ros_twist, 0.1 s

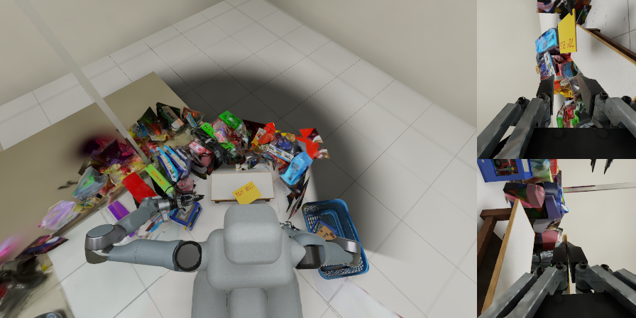R 321 -5 259, 61 79 -2, 1 1 100, 4. L 352 239 364, 30 -91 -30, -10 29 -95, 30. Camera -85 35 1647, 47 -1 -88, -3 -100 -1

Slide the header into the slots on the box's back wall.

right_twist: {linear: {x: -0.073, y: 0.176, z: 0.115}, angular: {x: -0.05, y: 0.01, z: 0.65}}
right_gripper: {position: 0.000}
left_twist: {linear: {x: 0.000, y: 0.000, z: 0.000}, angular: {x: 0.00, y: 0.00, z: 0.00}}
left_gripper: {position: 0.031}
